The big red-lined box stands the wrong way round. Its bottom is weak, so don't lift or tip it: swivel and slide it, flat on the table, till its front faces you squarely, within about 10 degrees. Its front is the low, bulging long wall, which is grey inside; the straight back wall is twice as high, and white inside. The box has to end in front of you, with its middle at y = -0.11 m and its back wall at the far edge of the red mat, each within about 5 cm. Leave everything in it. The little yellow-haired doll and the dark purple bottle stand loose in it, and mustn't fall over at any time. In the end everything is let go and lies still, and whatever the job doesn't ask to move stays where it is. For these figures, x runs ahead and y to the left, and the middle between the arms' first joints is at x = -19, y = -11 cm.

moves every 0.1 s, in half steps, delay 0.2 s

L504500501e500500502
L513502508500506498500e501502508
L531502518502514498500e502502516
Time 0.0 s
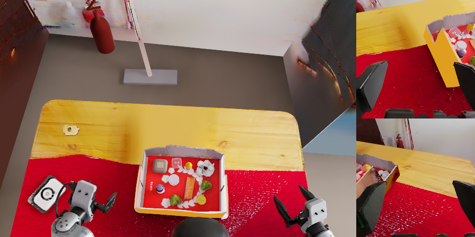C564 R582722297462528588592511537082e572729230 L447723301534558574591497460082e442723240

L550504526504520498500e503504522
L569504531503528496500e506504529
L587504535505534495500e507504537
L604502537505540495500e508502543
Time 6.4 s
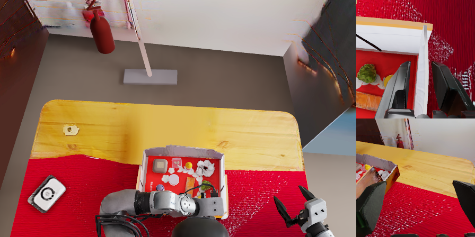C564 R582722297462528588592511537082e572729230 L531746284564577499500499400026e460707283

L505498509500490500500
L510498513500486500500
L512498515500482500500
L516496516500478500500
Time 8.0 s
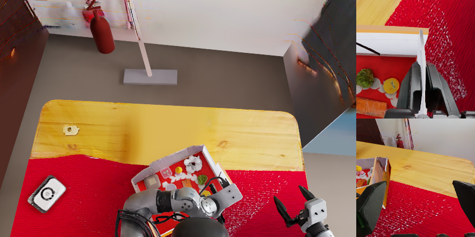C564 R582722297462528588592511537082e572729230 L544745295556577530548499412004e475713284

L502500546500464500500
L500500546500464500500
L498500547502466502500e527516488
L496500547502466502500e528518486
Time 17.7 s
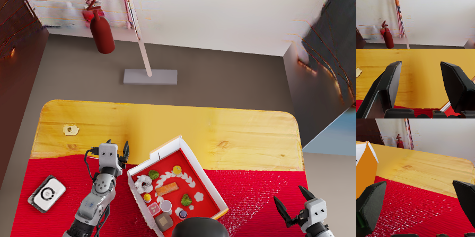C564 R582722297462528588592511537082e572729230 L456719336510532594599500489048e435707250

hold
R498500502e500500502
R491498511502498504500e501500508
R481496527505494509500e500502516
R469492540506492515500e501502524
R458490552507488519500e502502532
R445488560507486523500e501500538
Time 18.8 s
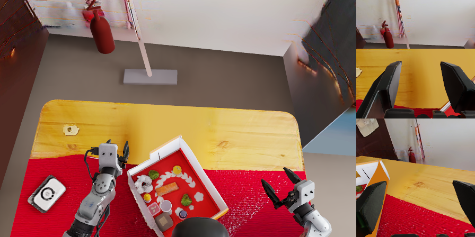C564 R571719311451515586586522546082e572730239 L456719336510532594599500489048e435707250

R384488567489474524500e496486563
R374492559484474520500e494482565
R367496549480472515500e493476568
R364502538475472509500e488472566
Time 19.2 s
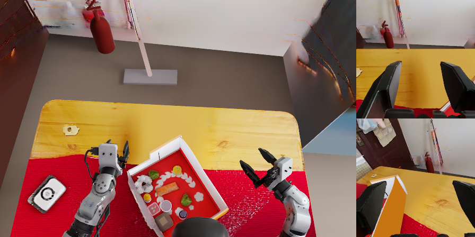C564 R553716324438508578575535556082e571728251 L456719336510532594599500489048e435707250

R364510526472474500500e486468566
R371520513469476492500e486464564
R381528503467478482500e484458561
R395536495468482474500e483454559
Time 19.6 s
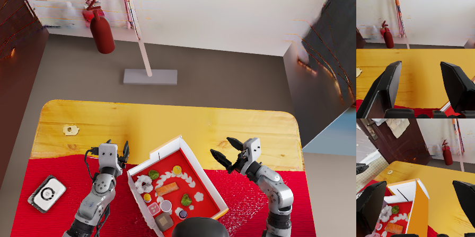C564 R533715331428514568566545560082e570724261 L456719336510532594599500489048e435707250

R412542487472484467500e483452553
R431546483473488463500e482452547
R452546484477492459500e479450543
R470544486480496454500e481450539
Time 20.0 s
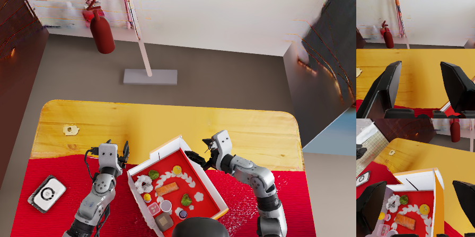C564 R514721332425537555567545559082e567716272 L456719336510532594599500489048e435707250

R489538489484500452500e482450535
R503532492488502453500e483452528
R516526496492506457500e485454522
R524518499495506458500e486458518
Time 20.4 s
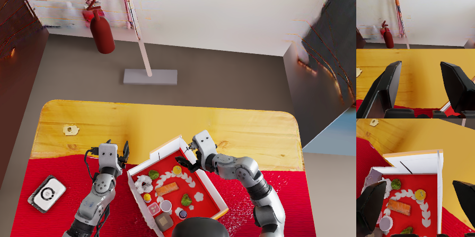C564 R508729329438563547576532556082e564707279 L456719336510532594599500489048e435707250

R527508503497508464500e486460516
R525502505498506468500e488466514
R521498505501506476500e489472509
R517492508502506482500e491478507
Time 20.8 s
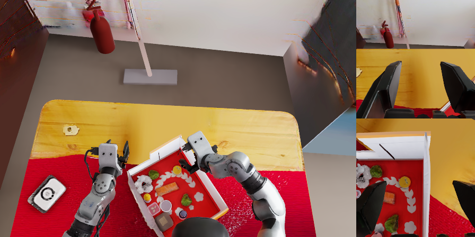C564 R513734329461580546584510552082e561700283 L456719336510532594599500489048e435707250

R509490505501504490500e495484505
R501486506e495488505
R497486504
R495484507
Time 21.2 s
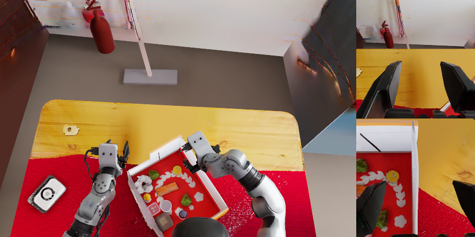C564 R516736329473584547587501550082e560697284 L456719336510532594599500489048e435707250

R493482505
R493482507
R493486505
R496490502
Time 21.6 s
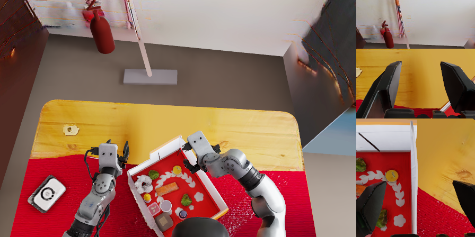C564 R516735329473584547587500550082e560696284 L456719336510532594599500489048e435707250

R496494501
R498496500
hold
hold
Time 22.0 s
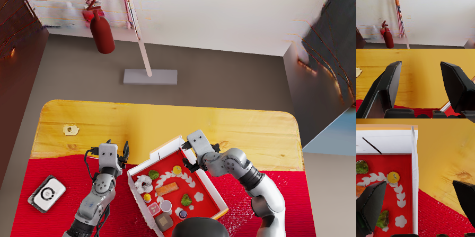C564 R516734330472584547587501550082e560696284 L456719336510532594599500489048e435707250

hold
R498522500502500500460
R498540500502500500460
R498548502502500500460
R499542504502500498476
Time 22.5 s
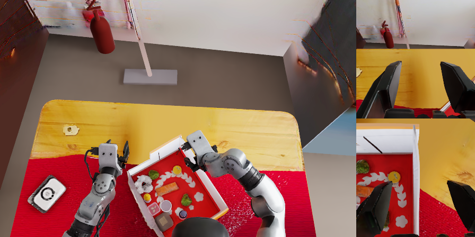C564 R516734329472584547587501550067e560696284 L456719336510532594599500489048e435707250

R499534504502500498489
R500530502
R504528501
R502520502
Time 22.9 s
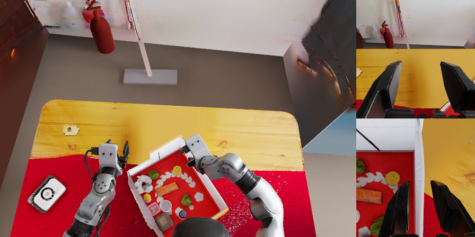C564 R515742329472583547586501550025e559700283 L456719336510532594599500489048e435707250

R502518502
R502518500
R502522500
R502522500
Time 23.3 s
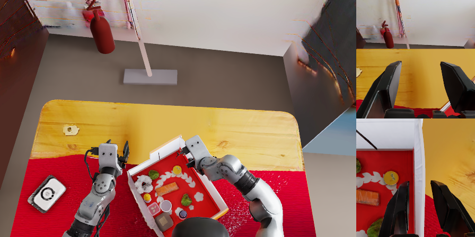C564 R515745330472583548587501550025e559701283 L456719336510532594599500489048e435707250

R504516501
R504510501
R502508500
R502506500
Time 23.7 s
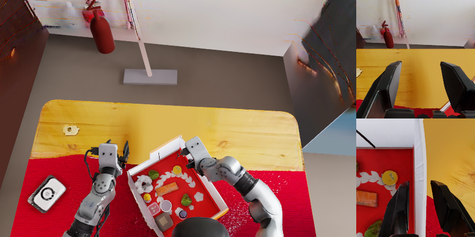C564 R515747330472583548587501550025e559702282 L456719336510532594599500489048e435707250

R502506500
R502506500
R502506500
R502504500
hold
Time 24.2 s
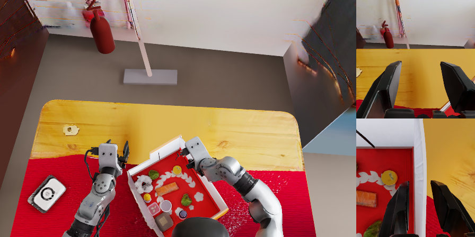C564 R515747330472583548587500550025e559702282 L456719336510532594599500489048e435707250

hold
hold
R502500502500498500480
R502500502500496500480
R505498507500492500492
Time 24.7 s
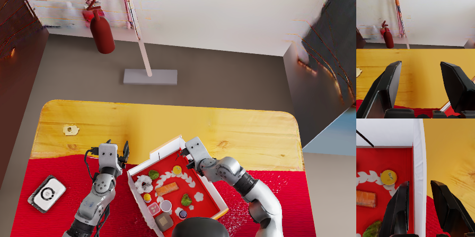C564 R515748330473583548587500550025e559703282 L456719336510532594599500489048e435707250

R506496511500490500500
R508496515500484500500
R506496517502480500500
R507496519502478500500
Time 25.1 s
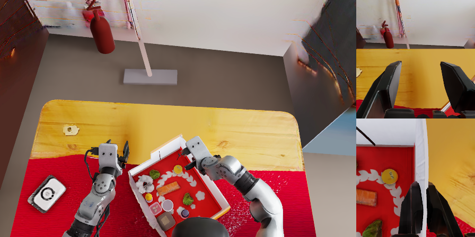C564 R516748330470584545584501554003e559701283 L456719336510532594599500489048e435707250

R505494520502476500500
R505496520500476500500
R504498518500476500500
R502498516502476500500
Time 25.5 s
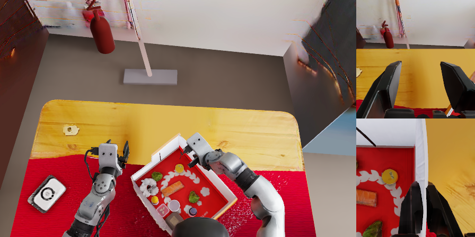C564 R516747333464584541576501565003e559697284 L456719336510532594599500489048e435707250

R500498514502474500500
R498498512502474500500
R497498510502474498500
R495498509502474498500
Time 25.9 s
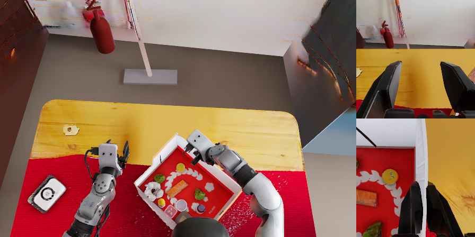C564 R516747336457583536565501576003e557695285 L456719336510532594599500489048e435707250

R495498507500474498500
R493498505500474500500
R494496503500474500500
R494496499502474498500
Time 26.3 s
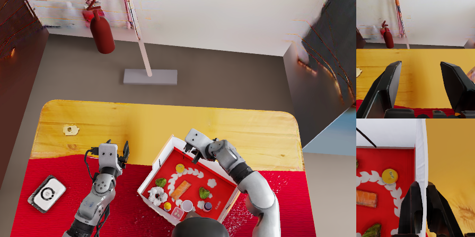C564 R515747336453583529554501584004e554694285 L456719336510532594599500489048e435707250

R494496497502474498500
R491496495502474498500
R491496493502474500500
R491496489502474498500
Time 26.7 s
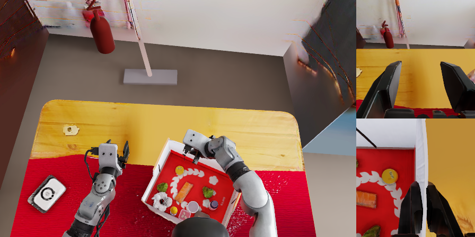C564 R512747336448583521539501592004e550695285 L456719336510532594599500489048e435707250

R490496485502474498500
R490496483502474498500
R490496481500472498500
R494496487500482498500
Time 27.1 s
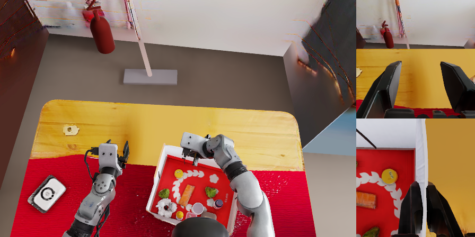C564 R510747334445583514526501596003e548695285 L456719336510532594599500489048e435707250

R496496488500486498500
R496498486500486498500
R496498486500486498500
R496498484500486498500
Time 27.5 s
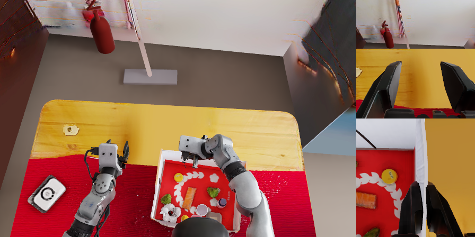C564 R508747331444582507514501599003e547695285 L456719336510532594599500489048e435707250

R496498482500486498500
R498498488500488498500
R501500492500492498500
R503500494500494498500
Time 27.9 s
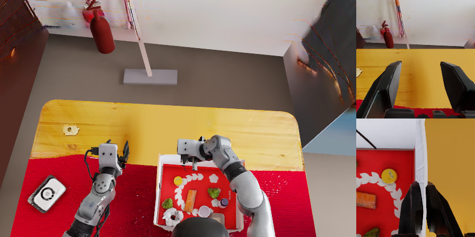C564 R507747329444582503506501600003e548695285 L456719336510532594599500489048e435707250

R503500494
R504500498
R504500499
R504500501
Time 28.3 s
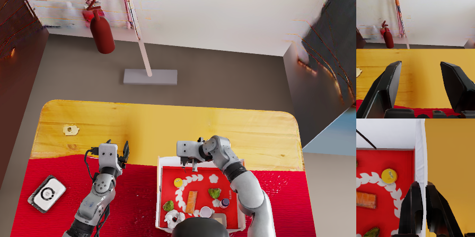C564 R507747328444583501503501600003e548695285 L456719336510532594599500489048e435707250

hold
hold
hold
hold
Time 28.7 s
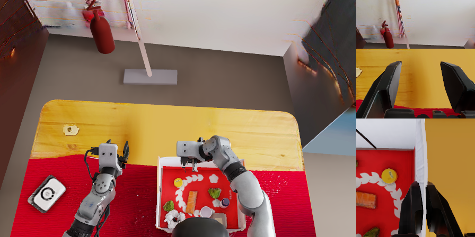C564 R507747328444583501502501600003e548695285 L456719336510532594599500489048e435707250

hold
hold
hold
R502496500500500500540
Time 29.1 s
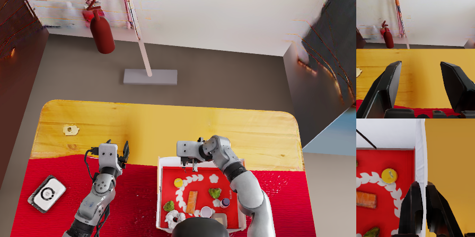C564 R507747327444583501502501600003e548695285 L456719336510532594599500489048e435707250

R502494500500500500540
R508470501502500502532
R514450500502500502512
R535422489
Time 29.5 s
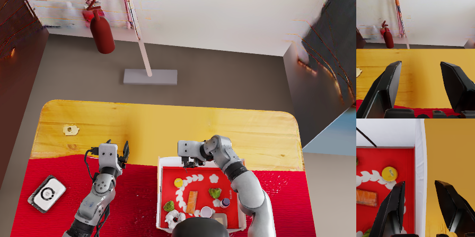C564 R508746327445583500502501600040e550694285 L456719336510532594599500489048e435707250

R546406478
R555402461497498504500
R551408445497494504500
R527442456497494506500
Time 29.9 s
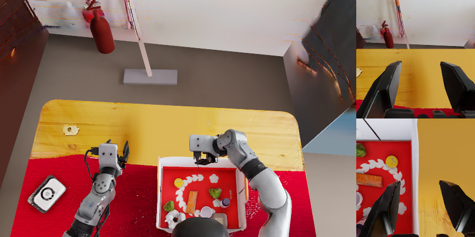C564 R517735328446584503505499600047e559686285 L456719336510532594599500489048e435707250

R499476474499494506500
R485492492499496506500
R490494499
R492494501
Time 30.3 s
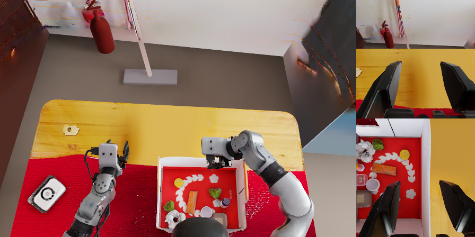C564 R525724321446584501502501600047e569679280 L456719336510532594599500489048e435707250

R492492501
R494494501
R496498501
hold
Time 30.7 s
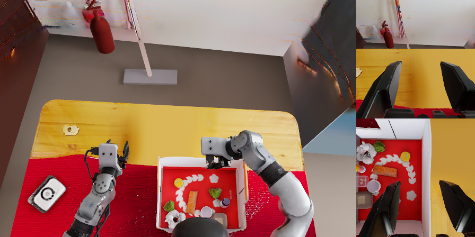C564 R524723321445583500502501600047e569679280 L456719336510532594599500489048e435707250

hold
hold
hold
hold
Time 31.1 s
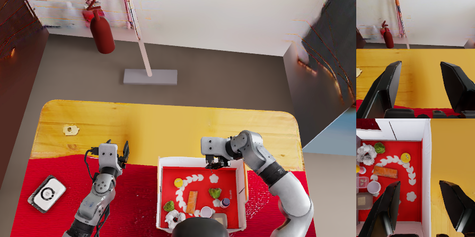C564 R523723321444583500502501600047e569679280 L456719336510532594599500489048e435707250

hold
hold
hold
hold
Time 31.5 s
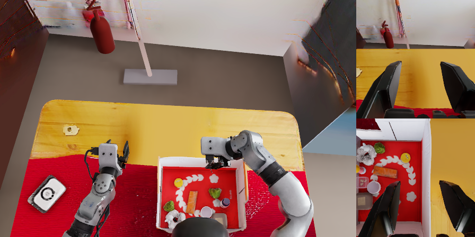C564 R523723321444583500502501600047e569679280 L456719336510532594599500489048e435707250

hold
hold
hold
hold
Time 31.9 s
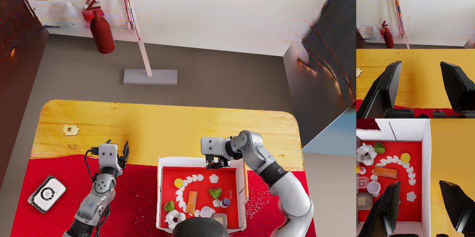C564 R523723321444583500502501600047e569679280 L456719336510532594599500489048e435707250

done
